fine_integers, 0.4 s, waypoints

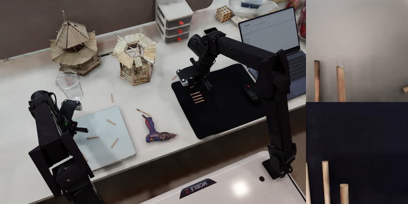R 418 -185 44, -2 16 -99, 100 -2 -2, 3. L 382 352 58, 11 -10 -99, -54 -84 2, 3. Camera -69 208 872, 49 -20 -85, -37 -93 0
41828,-18524,4421,-21481,-21048,-1522,330,38209,35235,5787,29507,-8639,2063,342

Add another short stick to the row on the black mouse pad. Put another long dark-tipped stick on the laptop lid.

41711,-18107,1490,-21501,-21074,-1656,0,38471,35238,3992,29494,-8637,2137,1842
